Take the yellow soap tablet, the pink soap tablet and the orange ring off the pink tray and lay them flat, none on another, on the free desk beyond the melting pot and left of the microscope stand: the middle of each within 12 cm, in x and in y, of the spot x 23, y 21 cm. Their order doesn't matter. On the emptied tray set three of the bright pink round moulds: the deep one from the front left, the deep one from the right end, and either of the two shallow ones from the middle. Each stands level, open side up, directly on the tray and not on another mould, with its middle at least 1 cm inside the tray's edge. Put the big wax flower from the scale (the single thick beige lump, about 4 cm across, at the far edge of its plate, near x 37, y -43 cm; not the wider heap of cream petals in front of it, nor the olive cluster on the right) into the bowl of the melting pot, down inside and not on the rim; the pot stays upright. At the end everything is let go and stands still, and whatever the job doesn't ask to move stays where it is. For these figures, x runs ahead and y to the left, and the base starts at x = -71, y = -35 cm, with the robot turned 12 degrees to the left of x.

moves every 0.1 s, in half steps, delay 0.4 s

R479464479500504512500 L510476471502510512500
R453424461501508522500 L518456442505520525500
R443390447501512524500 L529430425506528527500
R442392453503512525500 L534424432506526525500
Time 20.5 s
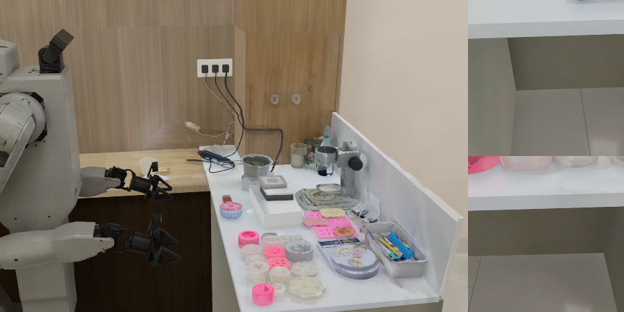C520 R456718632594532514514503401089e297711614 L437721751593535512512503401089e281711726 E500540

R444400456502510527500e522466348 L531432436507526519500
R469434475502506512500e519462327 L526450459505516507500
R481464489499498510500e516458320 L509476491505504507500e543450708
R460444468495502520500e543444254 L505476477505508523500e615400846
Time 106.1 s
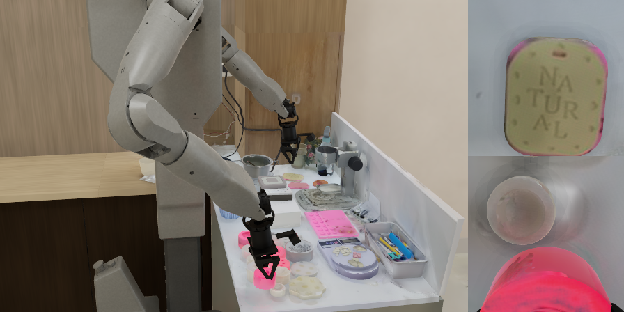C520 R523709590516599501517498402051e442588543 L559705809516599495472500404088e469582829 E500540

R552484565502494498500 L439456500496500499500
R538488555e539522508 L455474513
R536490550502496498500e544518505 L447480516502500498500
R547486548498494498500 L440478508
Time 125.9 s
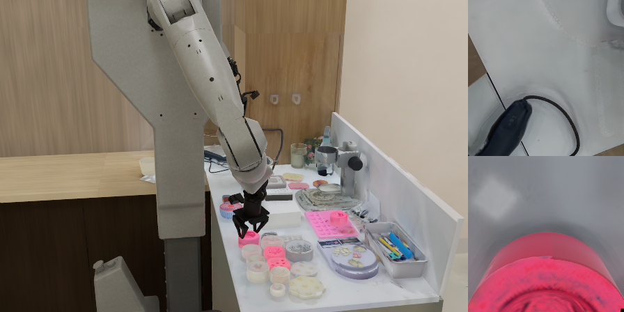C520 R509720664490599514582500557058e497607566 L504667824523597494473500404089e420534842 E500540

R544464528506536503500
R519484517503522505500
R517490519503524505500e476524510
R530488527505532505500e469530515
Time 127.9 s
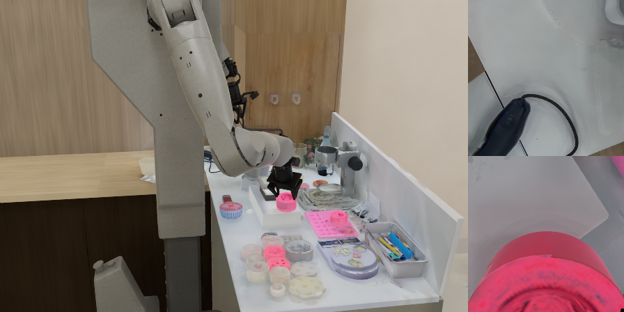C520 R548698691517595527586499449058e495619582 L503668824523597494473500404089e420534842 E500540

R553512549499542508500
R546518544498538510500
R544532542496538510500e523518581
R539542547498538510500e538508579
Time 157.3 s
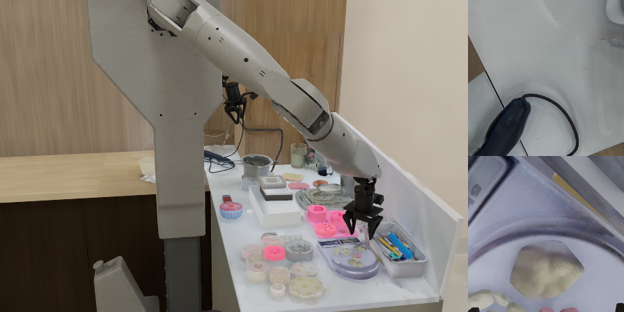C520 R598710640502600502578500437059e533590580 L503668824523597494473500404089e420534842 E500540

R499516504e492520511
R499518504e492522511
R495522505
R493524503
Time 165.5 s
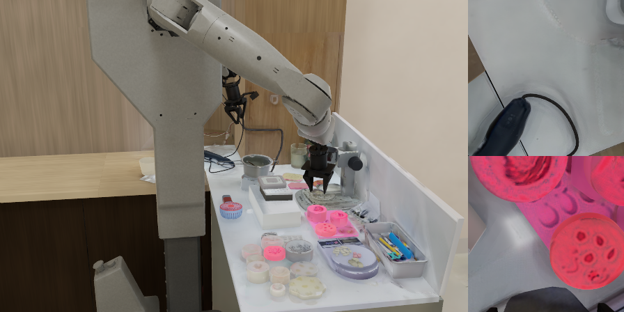C520 R568692696505599511592500461043e542590596 L503668824523597494473500404089e420534842 E500540

R472490558504490499500
R470492560504490499500
R467492567504490499500
R473494554502492500500
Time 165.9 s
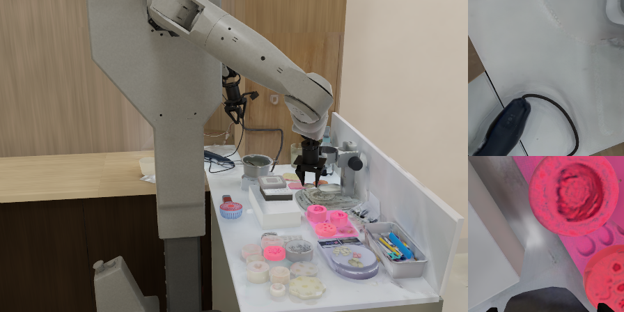C520 R562690706504599513594500467043e543591602 L504668824523597494473500404089e420534842 E500540

R471494554502490500500
R470492560502490498500
R466490569505488497500
R473494556504490499500
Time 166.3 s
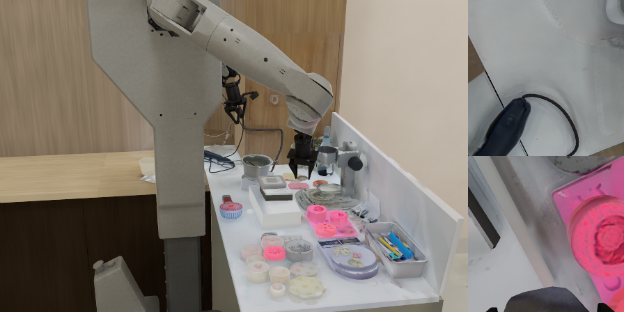C520 R556688717504599515596501472043e545592609 L503668824523597494473500404089e420534842 E500540

R471496554504490501500
R474498557502492498500
R471496566502490498500
R471494554502492500500
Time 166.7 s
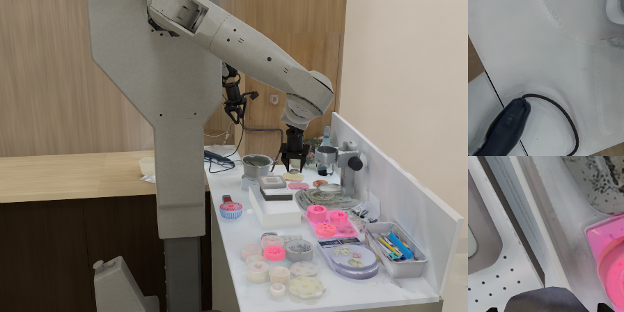C520 R550686727504598517598500479043e546593617 L503668824523597494473500404089e420534842 E500540

R469494554504490501500
R470496558504490499500
R467498566502490498500
R471496554502492500500
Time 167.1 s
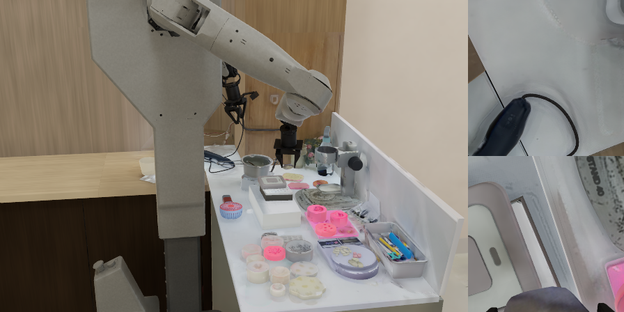C520 R545686737503598519599500484043e547594625 L503668824523597494473500404089e420534842 E500540

R469496556504492501500
R470500560504492499500
R469502566502490498500
R469500552502492500500
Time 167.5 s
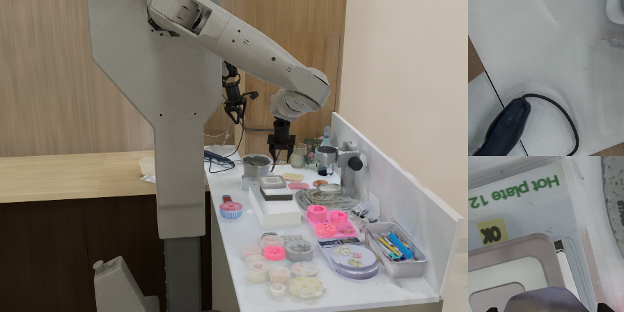C520 R540684748502598521599500490043e547594634 L503668824523597494473500404089e420534842 E500540

R465500555502492500500
R466504557502492498500
R465506567502492498500
R465502553504494501500
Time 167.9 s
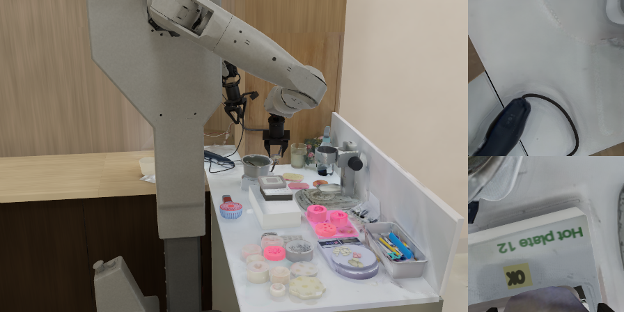C520 R535683758502597523600500495043e545594644 L503668824523597494473500404089e420534842 E500540

R465506553504494503500
R467514555502494500500
R469520564500492498500
R467508553502494500500e466524545
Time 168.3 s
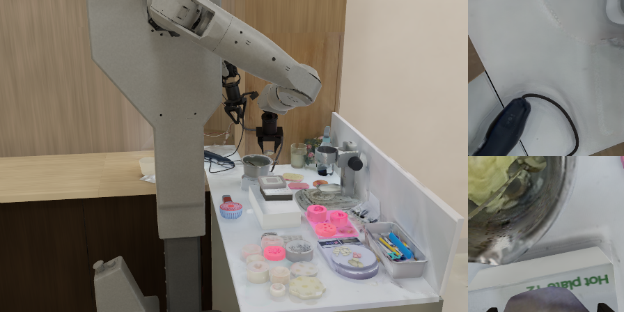C520 R529683769501597524600499500043e543595654 L503668824523597494473500404089e420534842 E500540

R465518551504494501500e459532538
R467540543502496502500
R480566525
R485560518500496500500
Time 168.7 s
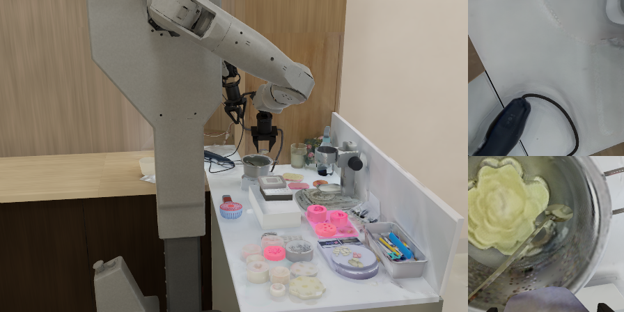C520 R524685779500597525600499504043e538597663 L503668824523597494473500404089e420534842 E500540

R492544513e457544505
R499538506e454550495
R496540499
R488548486
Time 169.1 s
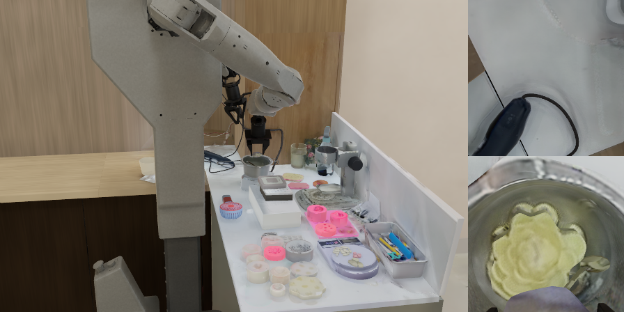C520 R520695784499597526600499507043e531602669 L503668824523597494473500404089e420534842 E500540

R495534493e472530495
R500520502e470532495
R500518502
R491526494
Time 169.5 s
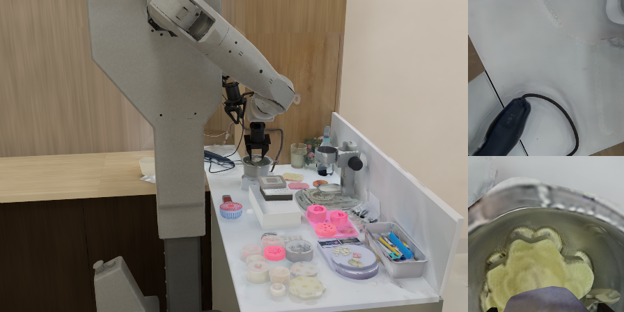C520 R519701784499597525600500507043e525607670 L503668824523597494473500404089e420534842 E500540

R496526497
R500518502e476522498
R499508504502500500514e474524496
R488510500502502502514
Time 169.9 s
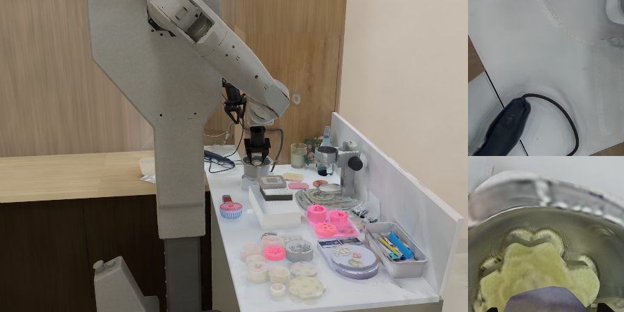C520 R520704784499597526600499507043e521610670 L503668824523597494473500404089e420534842 E500540

R489514492498500502510
R499510494
R502506498
R500504500
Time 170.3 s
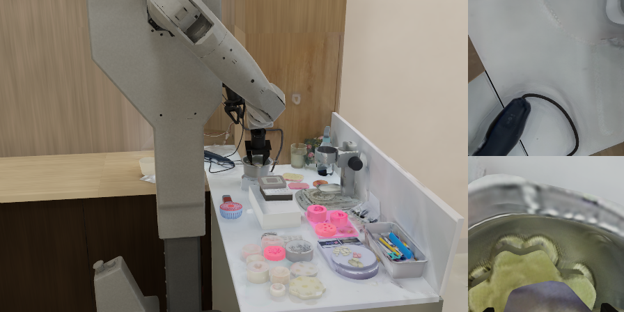C520 R520705786499596527600500506054e518612670 L503668824523597494473500404089e420534842 E500540

hold
hold
R502504498
hold
hold
R500504500
hold
hold
R500504500
R500504500
R500504500
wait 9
R500504500
R499474492
R501444484
R502428478
R520424479505500497500
R522428465511500498500e557478434
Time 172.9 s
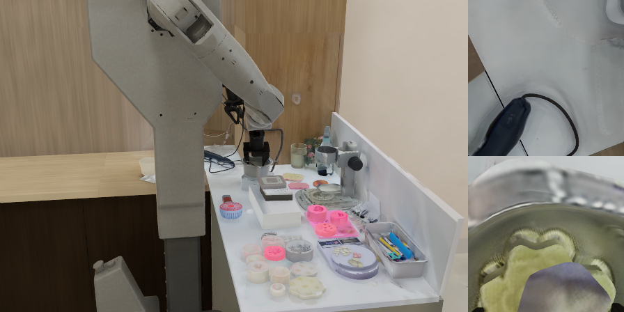C520 R518703784498597525600500506055e522611668 L503668824523597494473500404089e420534842 E500540

R509440447516500501500
R492468424518500503500
R490484413518500503500
R493484422520502503500
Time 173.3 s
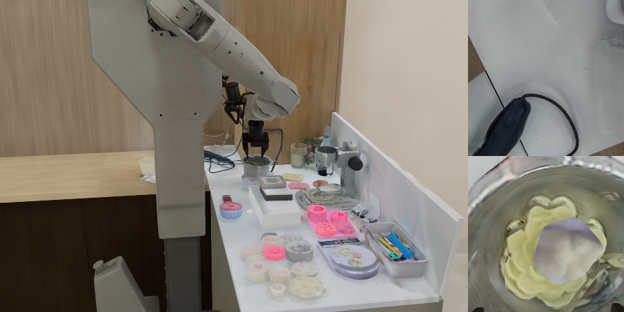C520 R520689781500595530600498506055e530607660 L503668824523597494473500404089e420534842 E500540

R494484428518502501535e497516392
R492488436516500501535e489516405
R487494443513500504522
R492496462508502503500
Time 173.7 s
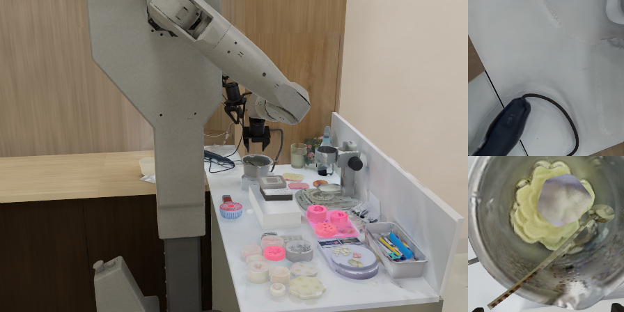C520 R518682767498591542600500507055e534607641 L503668824523597494473500404089e420534842 E500540

R497496471506502501500
R496494477
R495494479506500501500e484514463
R502498478e482516465
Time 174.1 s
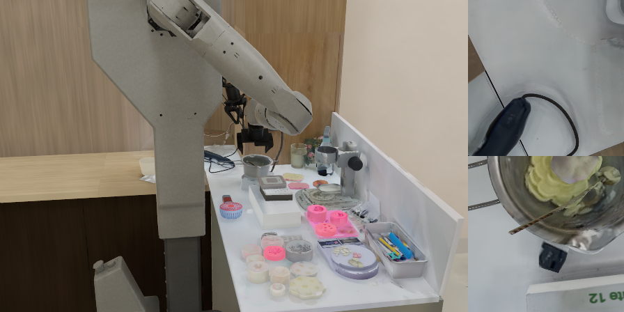C520 R516681756497587549600500506089e534609626 L503668824523597494473500404089e420534842 E500540

R495502479504502501500
R487504480
R492500485504498501500
R498498486
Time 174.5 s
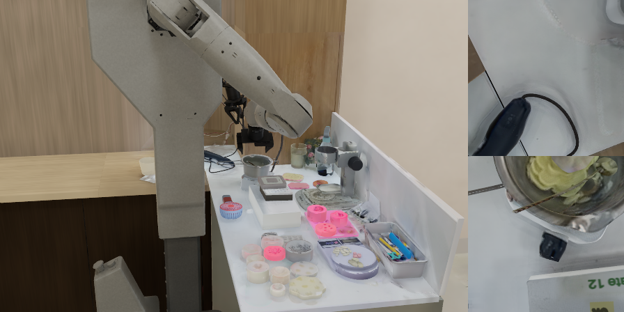C520 R518678754498585553600498506089e533609620 L503668824523597494473500404089e420534842 E500540

R500498488e483514479
R499500494e482516487
R496502497
R488506498
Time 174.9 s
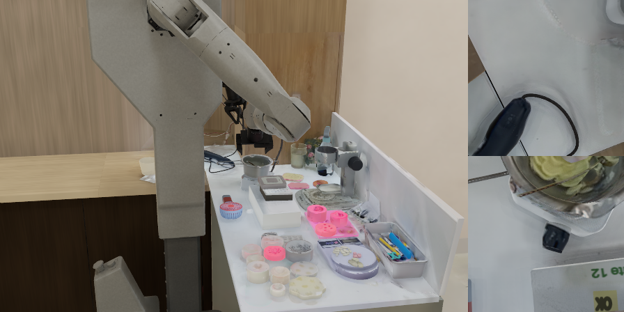C520 R516679750497584554600499507089e531610616 L503668824523597494473500404089e420534842 E500540

R496500501
hold
hold
hold
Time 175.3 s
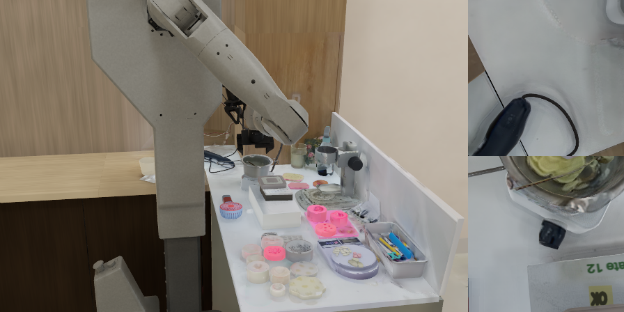C520 R516678749498584554600498507089e529611614 L503668824523597494473500404089e420534842 E500540

hold
R500504500
hold
hold
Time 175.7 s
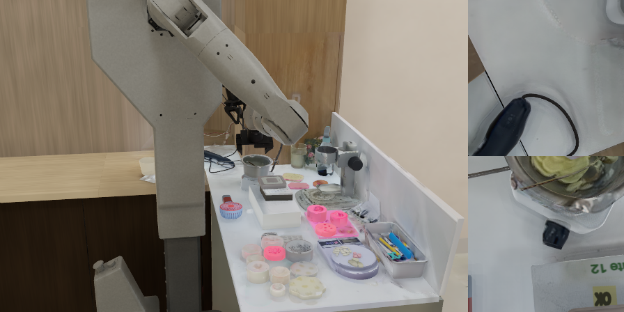C520 R516678749497584554600499507089e529611614 L503668824523597494473500404089e420534842 E500540

hold
R500504500
hold
hold
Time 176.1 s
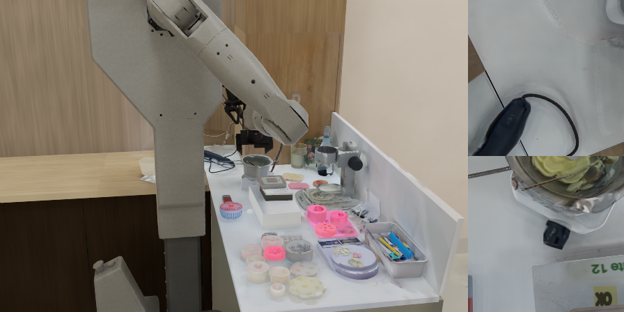C520 R516678749497584554600499507089e529611614 L503668824523597494473500404089e420534842 E500540

hold
R500504500
hold
hold
